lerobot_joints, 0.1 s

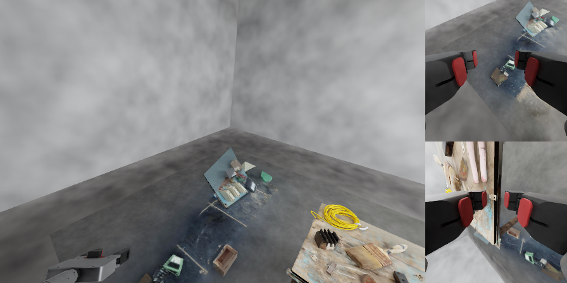R joints 94 -85 42 95 -39 -94 -2, 506 -503 -2, 51 -48 -71, -52 49 -70, 57. L joints -82 -95 102 -102 20 50 -19, 702 437 -8, 74 4 -67, 2 -100 -3, 106. Torso joints 542. Base. Camera 121 1 824, 92 -2 -40, 0 -100 3
{"right_j1.pos": 93.7, "right_j2.pos": -84.7, "right_j3.pos": 41.5, "right_j4.pos": 94.7, "right_j5.pos": -38.7, "right_j6.pos": -93.8, "right_j7.pos": -1.5, "right_grip.pos": 54, "left_j1.pos": -82.3, "left_j2.pos": -94.6, "left_j3.pos": 102.5, "left_j4.pos": -102.0, "left_j5.pos": 20.3, "left_j6.pos": 49.6, "left_j7.pos": -19.3, "left_grip.pos": 100, "t1.pos": 542.4, "forward.pos": 0.0, "left.pos": 0.0, "turn_left.pos": 0.0}

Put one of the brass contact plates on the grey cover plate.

{"right_j1.pos": 93.8, "right_j2.pos": -84.7, "right_j3.pos": 41.4, "right_j4.pos": 94.8, "right_j5.pos": -38.9, "right_j6.pos": -93.8, "right_j7.pos": -1.6, "right_grip.pos": 9, "left_j1.pos": -82.3, "left_j2.pos": -94.6, "left_j3.pos": 102.5, "left_j4.pos": -102.0, "left_j5.pos": 20.3, "left_j6.pos": 49.6, "left_j7.pos": -19.3, "left_grip.pos": 100, "t1.pos": 542.4, "forward.pos": 0.0, "left.pos": 0.0, "turn_left.pos": 0.0}
